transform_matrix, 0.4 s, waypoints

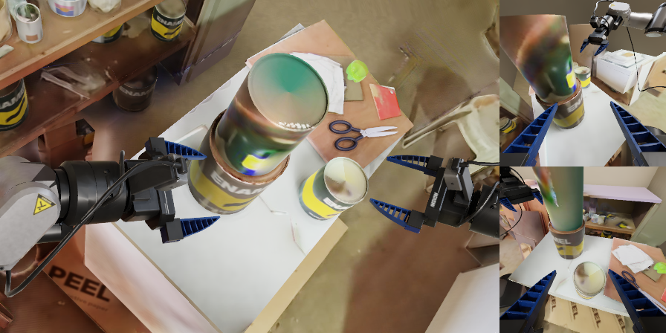R 482 -223 218, 28 82 -50, 95 -32 0, 102. L 364 129 236, 38 -87 -30, -92 -40 -1, 102. Camera 89 239 938, 42 -23 -88, 15 -94 31
right matrix: 0.160 0.948 0.276 0.482 0.474 -0.319 0.821 -0.223 0.866 -0.001 -0.500 0.218; gripper: 0.102
left matrix: 0.115 -0.917 0.382 0.364 -0.280 -0.399 -0.873 0.129 0.953 -0.007 -0.303 0.236; gripper: 0.102

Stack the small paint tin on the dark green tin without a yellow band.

right matrix: 0.214 0.947 0.240 0.489 0.632 -0.322 0.705 -0.269 0.745 0.001 -0.667 0.120
left matrix: 0.173 -0.890 0.423 0.324 -0.346 -0.457 -0.820 0.060 0.922 -0.005 -0.387 0.147
